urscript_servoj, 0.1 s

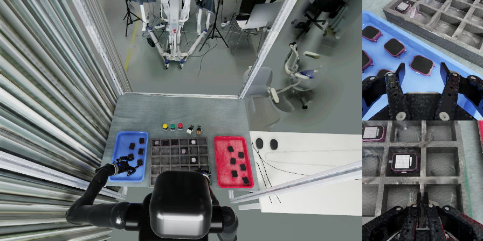R joints 15 -7 25 -118 88 23 63, 294 -153 41, 57 4 -82, 6 -100 0, 7. L joints 1 55 -25 -89 -54 -36 -13, 318 304 64, 43 -57 -70, -80 -60 0, 64. Camera 11 -18 1283, 48 1 -88, 4 -100 1
servoj([0.2625, -0.1284, 0.4381, -2.0582, 1.5333, 0.3972, 1.1061]) # right
rq_move(233) # right
servoj([0.0255, 0.9620, -0.4446, -1.5620, -0.9342, -0.6326, -0.2217]) # left
rq_move(71) # left

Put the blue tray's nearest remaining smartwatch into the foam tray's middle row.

rq_move(255) # right
servoj([0.0105, 0.9847, -0.4786, -1.5647, -0.9250, -0.6170, -0.2118]) # left
